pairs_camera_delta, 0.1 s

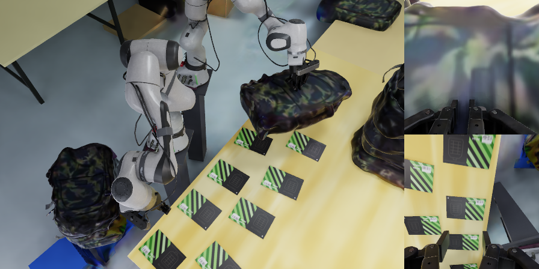R -158 278 1199, 21 34 92, -82 -46 36, 49. L 484 -222 1540, 19 81 56, -89 38 -24, 17. Camera 1517, -4 -58 -81

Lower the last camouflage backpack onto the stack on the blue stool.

R: position x=+94 y=-28 z=-27 rotation rx=+1.6 ry=-1.1 rz=-5.0 grip=-1 | L: position x=-50 y=+62 z=-52 rotation rx=+0.0 ry=+8.3 rz=+10.1 grip=-17
